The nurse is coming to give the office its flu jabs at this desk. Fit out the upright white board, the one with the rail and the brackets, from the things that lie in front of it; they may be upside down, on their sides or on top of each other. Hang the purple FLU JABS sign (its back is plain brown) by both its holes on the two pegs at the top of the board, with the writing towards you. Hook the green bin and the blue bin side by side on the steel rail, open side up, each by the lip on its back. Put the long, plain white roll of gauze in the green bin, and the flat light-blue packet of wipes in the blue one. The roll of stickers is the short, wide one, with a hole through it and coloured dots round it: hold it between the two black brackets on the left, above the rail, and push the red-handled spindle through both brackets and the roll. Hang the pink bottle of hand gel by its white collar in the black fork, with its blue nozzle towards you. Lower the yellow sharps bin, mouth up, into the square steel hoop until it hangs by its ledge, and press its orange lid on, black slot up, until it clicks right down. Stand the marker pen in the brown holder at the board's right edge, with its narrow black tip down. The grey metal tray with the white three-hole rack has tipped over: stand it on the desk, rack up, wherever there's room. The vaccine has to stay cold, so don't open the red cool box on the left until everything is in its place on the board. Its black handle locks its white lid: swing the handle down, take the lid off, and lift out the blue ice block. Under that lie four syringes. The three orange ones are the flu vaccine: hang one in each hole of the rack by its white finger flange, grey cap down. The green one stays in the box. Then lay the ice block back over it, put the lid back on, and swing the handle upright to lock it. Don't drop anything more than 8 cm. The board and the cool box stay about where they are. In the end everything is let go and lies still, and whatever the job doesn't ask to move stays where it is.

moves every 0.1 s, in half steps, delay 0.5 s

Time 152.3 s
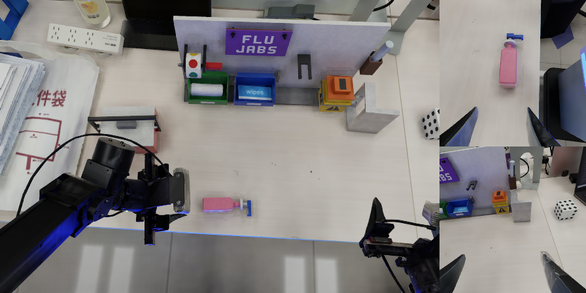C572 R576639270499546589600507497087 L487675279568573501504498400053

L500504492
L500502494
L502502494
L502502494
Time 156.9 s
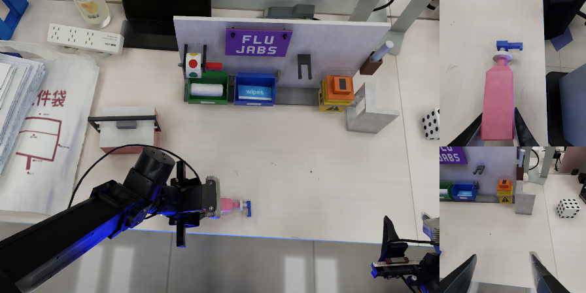C572 R572639267490548587599507507059 L499684278569572499502497400026

R374472545499502578500 L526388573501498450490
R375470549497500578500 L529392580505502448490
R387474553494500570500 L524410573505504456490
R395474556496498562500 L522422561506506462490
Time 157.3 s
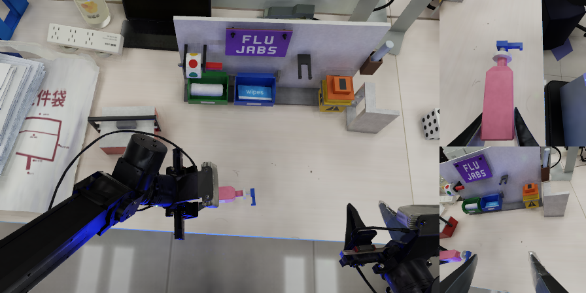C572 R553637272475542588593537509059 L501667283577563503506498400026

R419484557497498546500 L514446535504506474490
R435490556498496534500 L507464520503506484490
R457494551501498522500 L504480508504504492490
R471496544503500514500 L502488504504502496490
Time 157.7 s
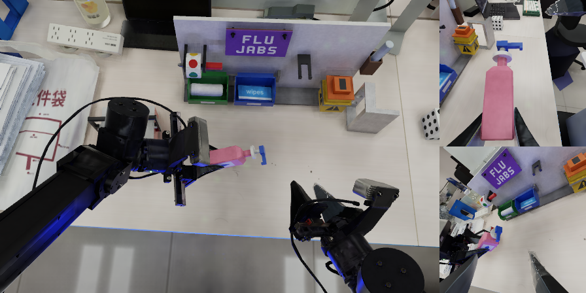C572 R529635281459532585569572506059 L504649298592538506508497400026

R484494529502500508500 L502492502
R491492519 L502492502
R496492508 L502492502
R498494504 L502492502
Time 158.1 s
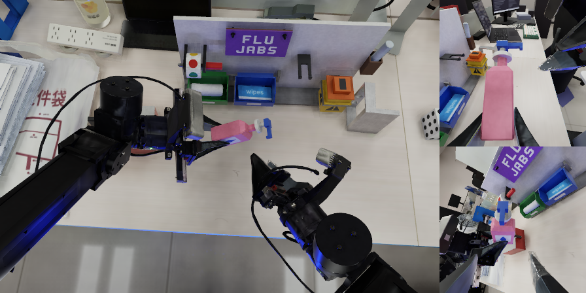C572 R516636291451526583552585504059 L506643303596528504505496400026

R500492502 L502494502
R502492502 L502496500
R502492502
R502494502
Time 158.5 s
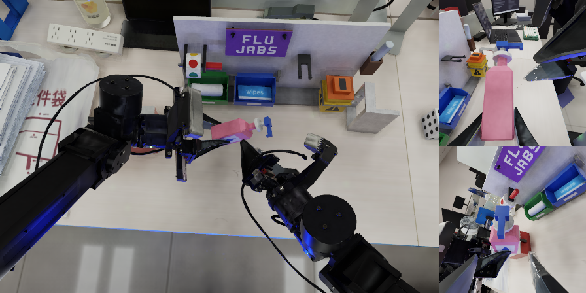C572 R514636295451525583550586504059 L506643303596528504505497400026

R500494502
R500496500
hold
hold
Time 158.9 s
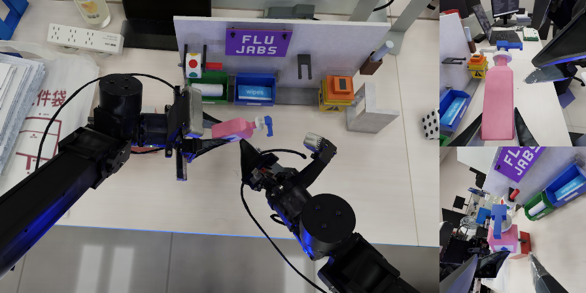C572 R513636295450525583550586504059 L506642303596527504505498400026

hold
R498500508
R495502516
R486506527
